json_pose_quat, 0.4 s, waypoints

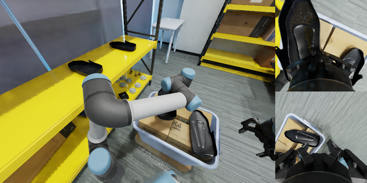R 363 -341 12, 1 1 -100, -81 -59 -1, 85. L 553 -5 -146, 0 0 -100, 37 -93 0, 7. Camera -18 5 487, 62 34 -71, 49 -87 1
{"right": {"position": [0.363, -0.341, 0.012], "rotation": [0.006, -0.891, 0.455, -0.004], "gripper": 0.085}, "left": {"position": [0.553, -0.005, -0.146], "rotation": [0.000, 0.982, 0.191, 0.001], "gripper": 0.007}}

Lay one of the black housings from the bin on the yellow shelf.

{"left": {"position": [0.525, 0.093, -0.077], "rotation": [-0.022, 0.994, 0.099, -0.040], "gripper": 0.000}}
